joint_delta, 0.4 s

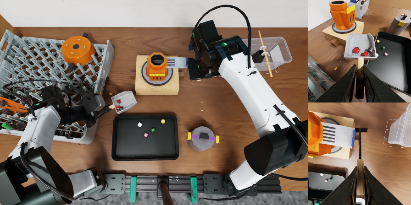R joints 21 107 100 -67 2 10, 395 -118 179, 28 5 -96, 16 -99 -1, 14. L joints 23 87 48 -50 58 89, 274 217 121, 35 -76 -55, -91 -42 0, 14. Camera 64 35 789, 33 1 -94, 1 -100 0

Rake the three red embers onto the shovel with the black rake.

R547528538488514541486 L500500500500500500486
